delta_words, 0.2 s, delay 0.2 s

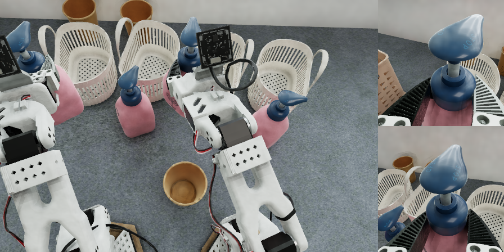R 20 329 261, -34 36 87, 93 1 36, 35. L -201 327 240, -36 34 87, 93 1 38, 34. Camera 553, 6 90 42, 100 -6 0

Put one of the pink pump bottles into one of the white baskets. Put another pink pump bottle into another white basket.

R right 25 up 36 away 43 tipaway 1 cw 6 close 11 L right 18 up 34 away 56 tipaway 1 cw 7 close 12
